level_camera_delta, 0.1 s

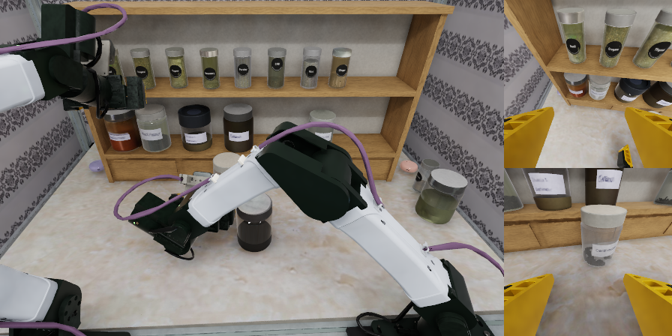R -109 473 548, 18 27 95, 98 -1 -18, 93. L -296 224 590, -13 48 87, 99 1 14, 92. Camera 530, 0 57 82, 100 0 0

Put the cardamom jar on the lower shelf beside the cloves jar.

R509498510498506500501 L500500500500500500501
